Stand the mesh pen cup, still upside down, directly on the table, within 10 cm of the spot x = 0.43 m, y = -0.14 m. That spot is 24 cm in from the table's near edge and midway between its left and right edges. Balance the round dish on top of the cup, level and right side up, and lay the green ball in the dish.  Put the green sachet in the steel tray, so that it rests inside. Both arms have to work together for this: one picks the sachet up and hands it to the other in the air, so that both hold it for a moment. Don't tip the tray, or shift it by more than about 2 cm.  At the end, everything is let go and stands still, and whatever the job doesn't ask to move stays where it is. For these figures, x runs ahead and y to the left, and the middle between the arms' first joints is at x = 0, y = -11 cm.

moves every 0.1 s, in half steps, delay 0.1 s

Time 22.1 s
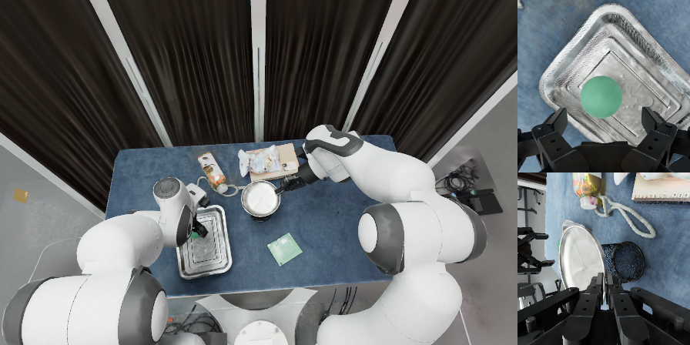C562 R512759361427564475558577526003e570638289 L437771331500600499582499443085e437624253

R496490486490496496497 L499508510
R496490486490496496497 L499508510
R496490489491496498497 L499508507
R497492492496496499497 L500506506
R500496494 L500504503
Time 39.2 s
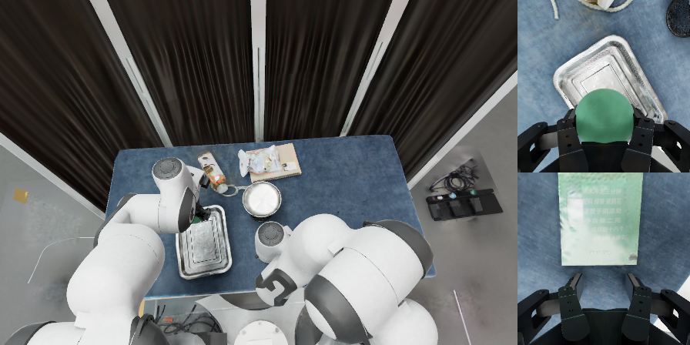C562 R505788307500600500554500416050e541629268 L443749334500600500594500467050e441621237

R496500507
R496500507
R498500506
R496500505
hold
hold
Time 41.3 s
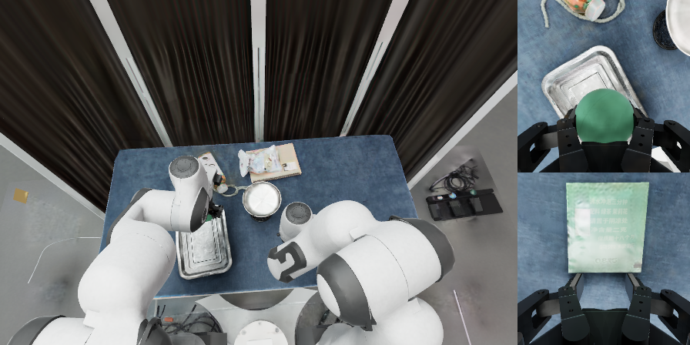C562 R525788321500600499526499403050e549629272 L454748337499600501596501471050e443621238

R577502524503526500500 L578514544497488497490
R586502527502530501500 L588514548497486497490
R572502520502524501500 L575514541497490497490
R578502517502524501500 L580514543496488499490
R582502515501524498500 L582514542496488499490
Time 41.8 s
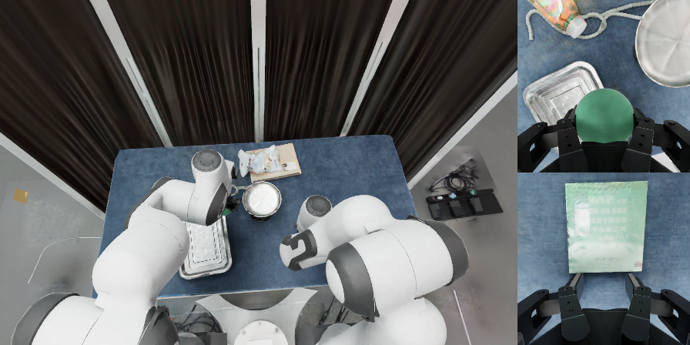C562 R538788326500600499509499400050e553629273 L466748341500600502597501477050e444622244

R592502516501528498500 L591514545496486499490
R575502512501522498500 L576514537494488498490
R578502507503524500500 L581514538494488498490
R583502505502526501500 L581514538493488499490
R594502505503530500500 L590514543493486499490
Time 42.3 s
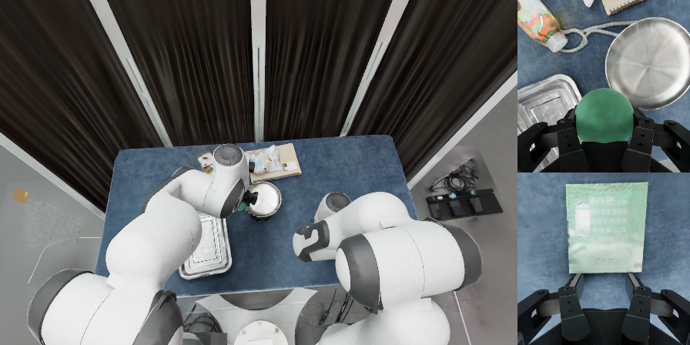C562 R552788329500600499494499400050e558629274 L480749347500600503599500483050e444624251

R578502502501522498500 L573514535492488501490
R572502499501522498500 L572518533492488501490
R569502497501520498500 L567520532492488501490
R572502493501522498500 L559536530493490502490
R582502491501524498500 L553552527493490502490
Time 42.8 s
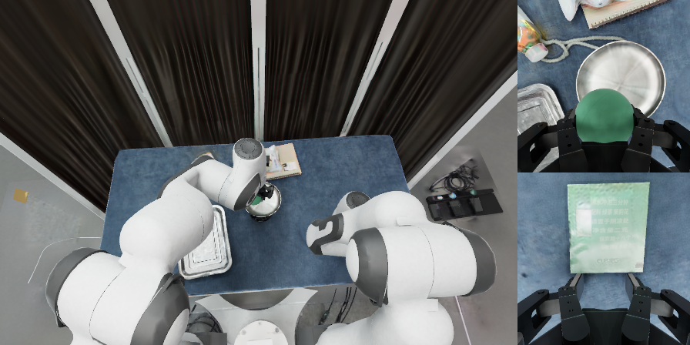C562 R566788329500600499478499402050e562629275 L492749351501600503599499489050e446626259

R584502488501526498500 L537562519493492502490
R584502486500526500500 L522566517493494502490
R584502483500526500500 L514558517494496500490
R582502481500526500500 L508550518
R588502475501526498500 L507536519
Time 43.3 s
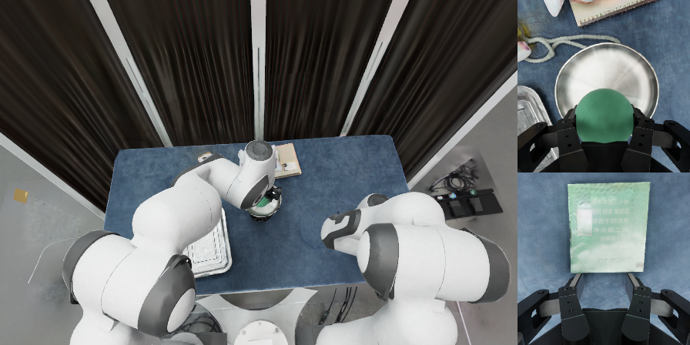C562 R580788327500600499463499407050e567629274 L497757352500600500600500491050e447629266

R592502471501528498500 L506526518
R595502466501530498500 L507518517
R575502472501524498500 L507514517
R567502471501522498500 L507514517500496500535
R564504468500522500500 L505514515500496500535
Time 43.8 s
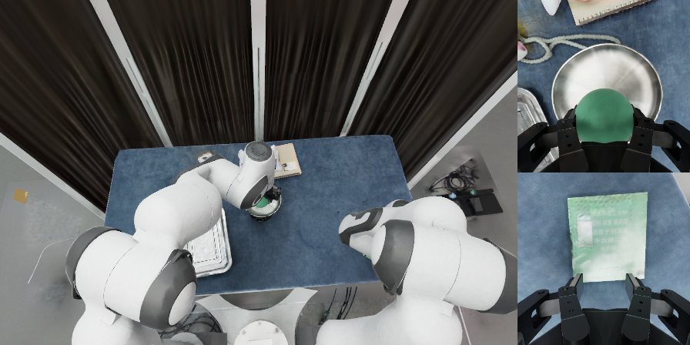C562 R596788323499600500447499415050e572629273 L497759353500600500600500491050e447631268

R572504462500526500500 L507514514500498500535
R583504453498528499500 L505512510499498502528
R591504447498530499500 L503508505499500502519
R569504457498524499500 L502504501500500500511
R558504460498520499500 L500470500
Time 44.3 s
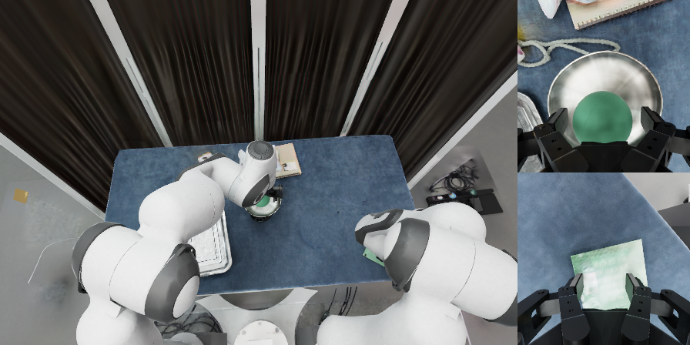C562 R609788316499600500434499425050e576629271 L498761354500600500600500492084e447632271

R553504464498520499500 L497436497
R536504473498514499500 L497406497
R526504483500508500500 L495386488
R514504491 L493406481
R507504495 L494434473
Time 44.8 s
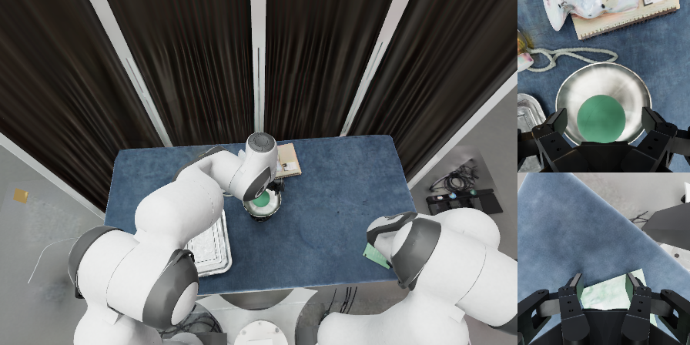C562 R616788311499600500427499432050e579629270 L498752358500600502600500494085e447630268

R504504498 L494466471494504500500
R504484498 L495486469493504499500
R505464497 L496494470493504499500
R511436491 L495494472493504499500
R515410486 L496492478494504500500
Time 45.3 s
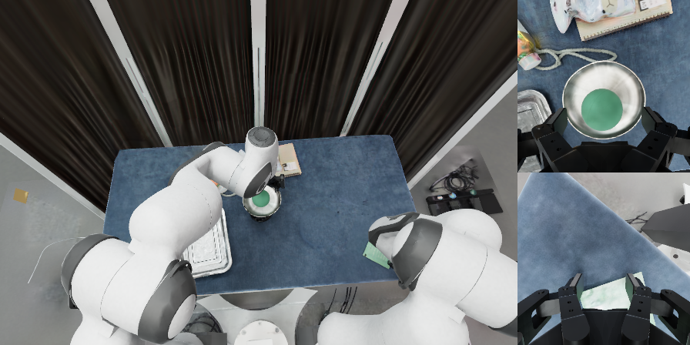C562 R617787310499600499427499431050e579628268 L498747357500600502600500494085e447628264

R509412487 L493490483
R503410484504504498500 L492490491
R497420482504504498500 L494492495
R493430478 L494496498
R493440478
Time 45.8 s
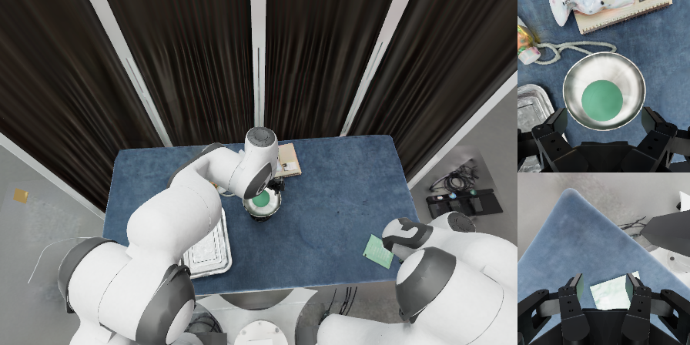C562 R622773309499600499428499430050e575623254 L498746354500600500600500492085e447628262

R494456479501506498500
R496464480501506498495 L503504503
R496470480501506498495 L503504503
R496474480 L503502503
R497474482 L503502503
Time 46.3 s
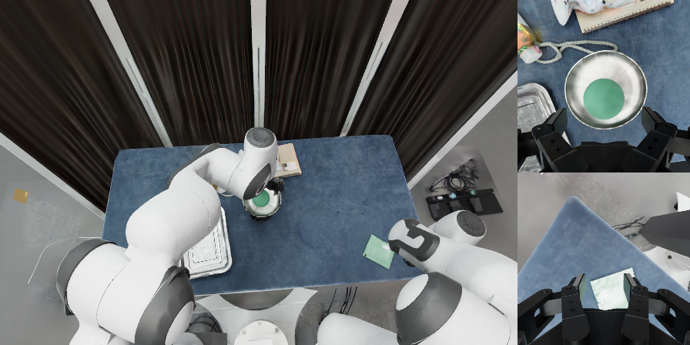C562 R622766308499600499428499431045e572621244 L497745354500600500600500492085e447627262

R497474482 L503502503
R497474482 L503502503
R496478483 L503502503
R496482486 L503502503
R496488486 L503502503
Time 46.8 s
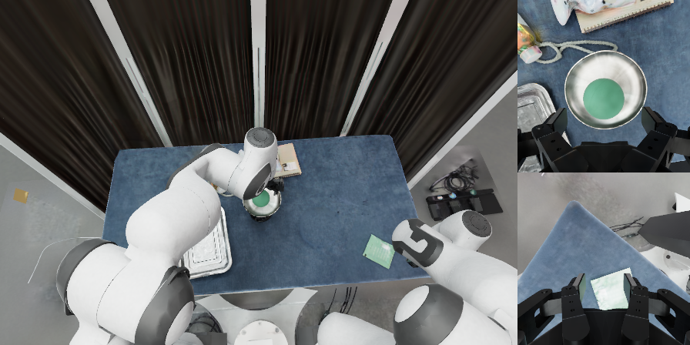C562 R623763307499600500428499431045e571621240 L497745354500600500600500492085e447627262

R495492488 L503502503
R493496486 L503502503
R493496486 L503502503
R493496486 L502502504
R494496489 L502502504
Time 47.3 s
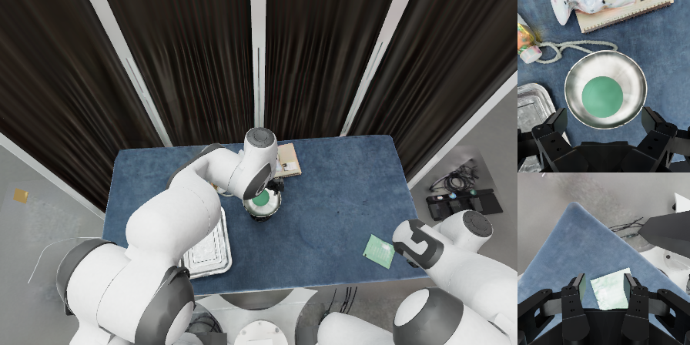C562 R623762306499600499427499431045e570621239 L497746354500600500600500492085e447627262

R495496493 L502502504
R497496497 L503502505
L503500505
L503500505
L502500504
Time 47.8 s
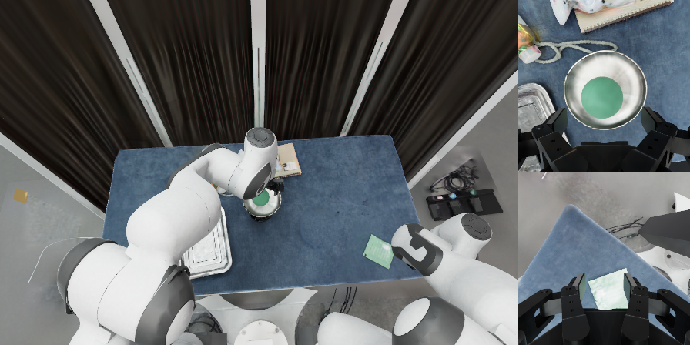C562 R622762305500600500426500432045e569621236 L497746354500600499600500492085e447627262

R503504503
R502504501
R503504503
R502504501
R503504503
R502504501
R503504503
R503502503
R503502503
R503500503
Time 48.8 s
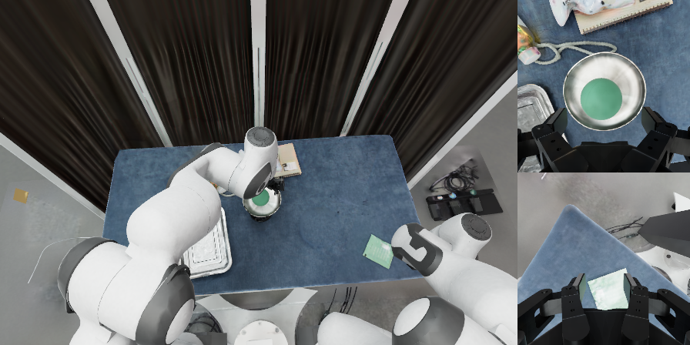C562 R622762304500600500426500433045e569621236 L498746354500600499600500492085e447628262

R503500505
R503500505
R503500505
R503500503
hold
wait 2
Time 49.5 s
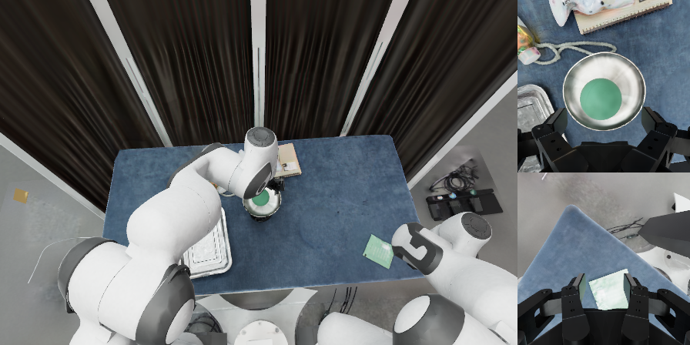C562 R622762305500600500426500432045e570621238 L498746354500600499600500492085e447628262

hold
R490508512498494499500e499500513
R462530538498482496500e505502549
R420562571498466496500e510506596
R369598596498452496500e513514641
R328624594499446502500e515526666
R318630572498448506500e516534662
R355606541499462507500e515534627
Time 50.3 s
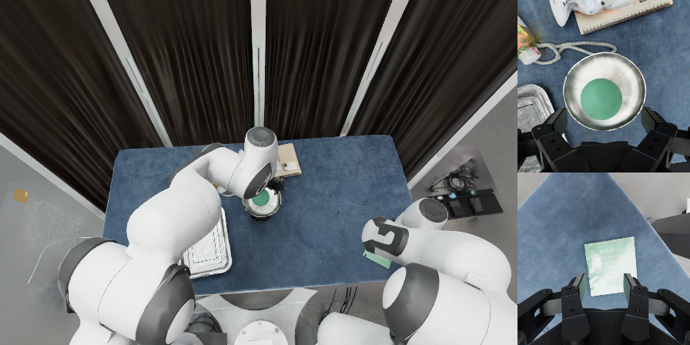C562 R603773319503600500444501417045e570622252 L498746354500600500600500492085e447628262

R418566519500478506500e511524579
R471530506502490504500
R500506506
R508496507
R506494505
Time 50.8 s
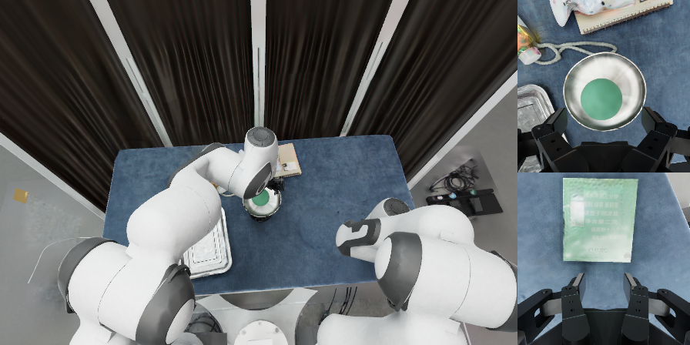C562 R588784322500600499455499411045e572626267 L498746355500600500600500492085e447628262

R506496502
R504496501
hold
hold
hold
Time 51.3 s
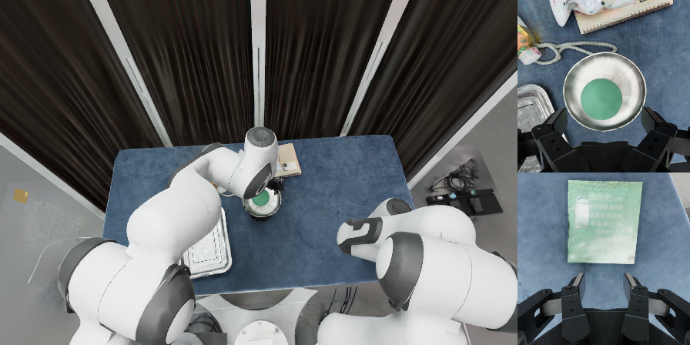C562 R590784323500600500456500410045e572626267 L498746354500600500600500492085e447628262

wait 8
R498500496
R498500496
R498500496
R498500496
R498500496
hold
hold
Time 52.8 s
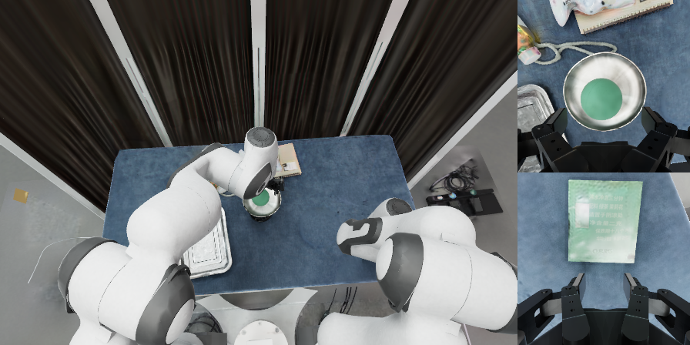C562 R589784323500600500456500410045e572626267 L498746354500600500600500492085e447628262

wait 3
R500506503498504499500
R500510503
R500516506498508499505
R499520507500508500505
R499526507500506500500
R499530507
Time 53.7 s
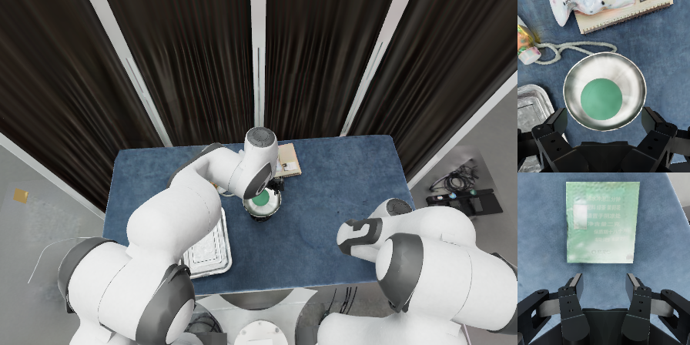C562 R589784323500600500454500411050e572626267 L498746354500600500600500492085e447628262

R499532507
R499532507
R501532508
R502532510
R501532511
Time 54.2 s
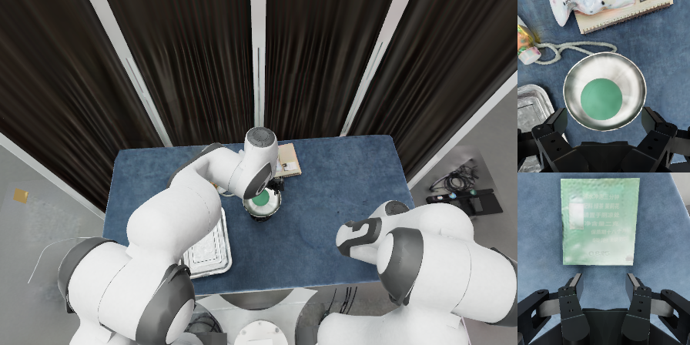C562 R589786322499600500453500411050e573627269 L498746354500600500600500492085e447628262

R501530511
R501530514
R501530514
R503532515
R501532514
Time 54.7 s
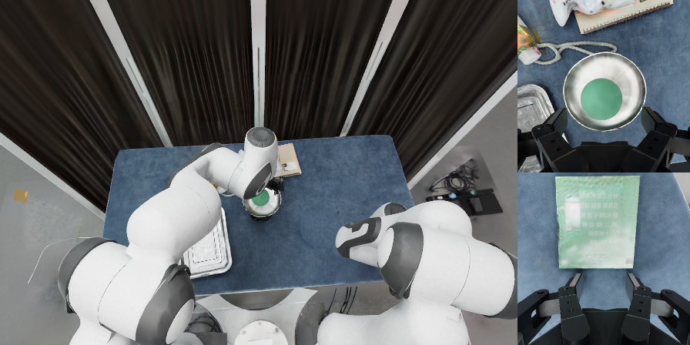C562 R589788322499600500453500412050e574628272 L498746354500600500600500492085e447628262

R501528514
R500500500
hold
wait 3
R500500503e502500501
R501498511e497500503
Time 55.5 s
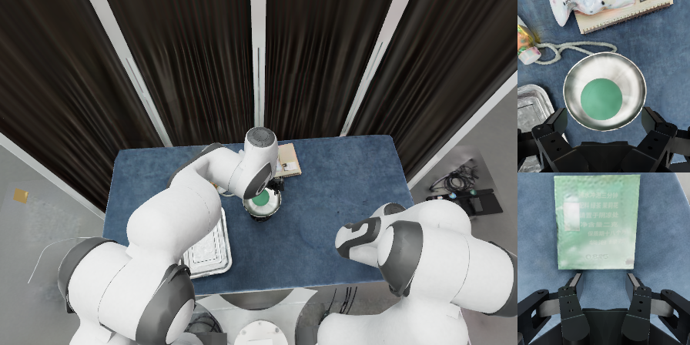C562 R589789322499600500453500412050e574629272 L498746354500600500600500492085e447628262

R503496515e495500503
R503496515e495500503
R501498514
R499500510
R501500508
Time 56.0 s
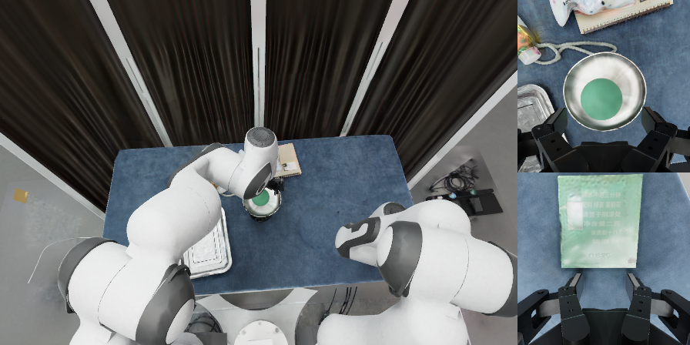C562 R589788323500600501453501412050e574629272 L498746354500600500600500492085e447628262

R501500508
R501500508
R499500507
R499502504
hold
hold
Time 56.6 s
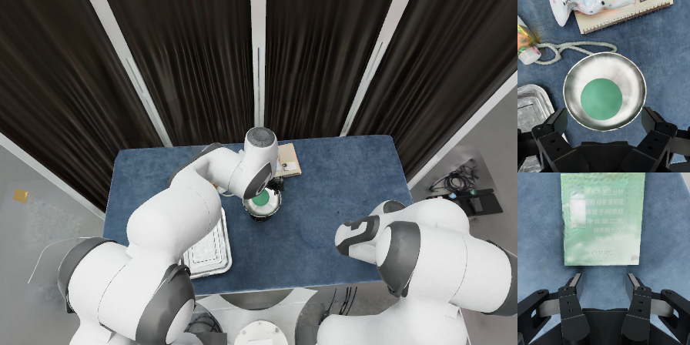C562 R589788324500600501452500412050e573629273 L498746354500600500600500492085e447628262

R501504498
R501504498
hold
hold
hold
hold
